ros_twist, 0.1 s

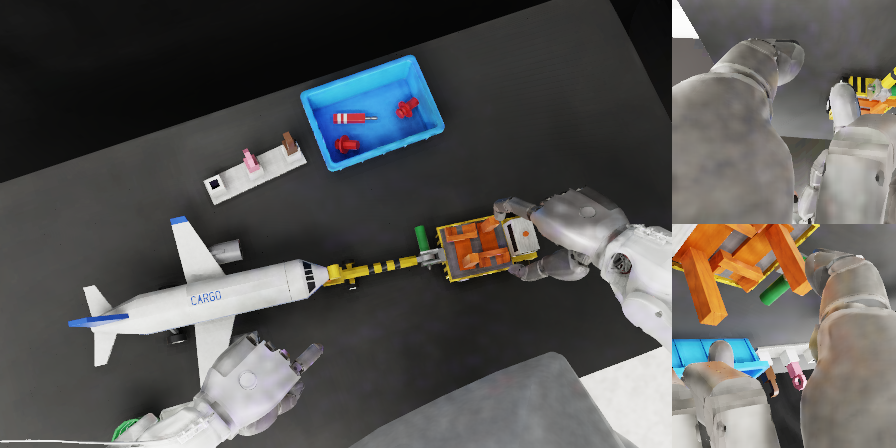R 317 -230 116, 6 34 -94, -99 14 -1, 64, tips -52 -62 199, -47 -137 198, -19 -80 96, 0 -82 92, 20 -87 81. L 253 108 136, -1 -34 -94, 71 -67 23, 26, tips -43 83 195, -40 115 196, -17 78 100, 1 80 93, 21 83 84. Camera 256 60 998, 19 -7 -98, -35 -94 0

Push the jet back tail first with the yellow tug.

right_twist: {linear: {x: 0.006, y: -0.048, z: -0.019}, angular: {x: 0.15, y: -0.02, z: 0.02}}
right_gripper: {position: 0.069}
right_thumb: {thumb_x: 0.000, thumb_y: 0.000, thumb_z: 0.000}
right_index: {index_x: 0.000, index_y: 0.000, index_z: 0.000}
right_middle: {middle_x: 0.000, middle_y: 0.000, middle_z: 0.000}
right_ring: {ring_x: 0.000, ring_y: 0.000, ring_z: 0.000}
right_little: {little_x: 0.000, little_y: 0.000, little_z: 0.000}
left_twist: {linear: {x: 0.000, y: 0.000, z: 0.000}, angular: {x: 0.00, y: 0.00, z: 0.00}}
left_gripper: {position: 0.029}
left_thumb: {thumb_x: 0.000, thumb_y: 0.000, thumb_z: 0.000}
left_index: {index_x: 0.000, index_y: 0.000, index_z: 0.000}
left_middle: {middle_x: 0.000, middle_y: 0.000, middle_z: 0.000}
left_ring: {ring_x: 0.000, ring_y: 0.000, ring_z: 0.000}
left_little: {little_x: 0.000, little_y: 0.000, little_z: 0.000}
